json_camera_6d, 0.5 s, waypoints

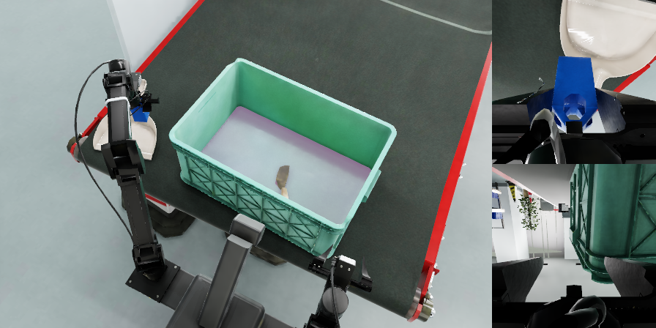R 277 246 1183, 40 -73 55, -91 -34 22, 85. L -358 -184 1442, 2 17 98, -100 -1 2, 45. Camera 1329, 0 -53 -85
{"right": {"position": [0.277, 0.246, 1.183], "rotation": [-0.031, 0.593, 0.805, -0.915, -0.341, 0.216], "gripper": 0.085}, "left": {"position": [-0.358, -0.184, 1.442], "rotation": [-0.018, 0.985, -0.172, -1.000, -0.014, 0.025], "gripper": 0.045}}

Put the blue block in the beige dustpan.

{"right": {"position": [0.277, 0.246, 1.183], "rotation": [-0.031, 0.593, 0.805, -0.915, -0.342, 0.216], "gripper": 0.085}, "left": {"position": [-0.427, -0.172, 1.535], "rotation": [0.053, 0.980, -0.193, -0.998, 0.048, -0.028], "gripper": 0.000}}
